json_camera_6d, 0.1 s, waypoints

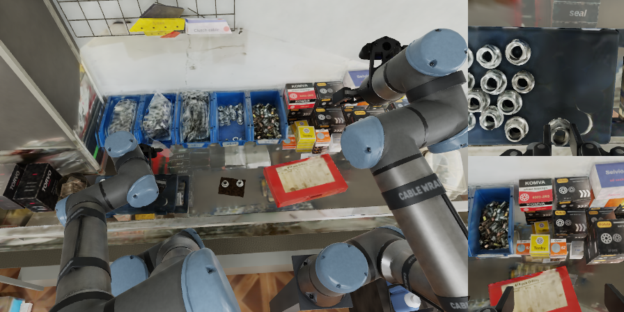R 322 -140 747, -1 8 100, 100 -2 1, 87. L -283 134 961, 1 54 84, 100 -5 2, 22. Camera 964, -1 -54 -84
{"right": {"position": [0.322, -0.140, 0.747], "rotation": [-0.022, -0.997, 0.079, 1.000, -0.022, 0.009], "gripper": 0.087}, "left": {"position": [-0.283, 0.134, 0.961], "rotation": [-0.053, -0.840, 0.539, 0.999, -0.050, 0.020], "gripper": 0.022}}

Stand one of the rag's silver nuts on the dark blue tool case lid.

{"right": {"position": [0.322, -0.140, 0.747], "rotation": [-0.022, -0.997, 0.079, 1.000, -0.022, 0.009], "gripper": 0.087}, "left": {"position": [-0.285, 0.137, 0.961], "rotation": [-0.056, -0.841, 0.539, 0.998, -0.055, 0.019], "gripper": 0.000}}
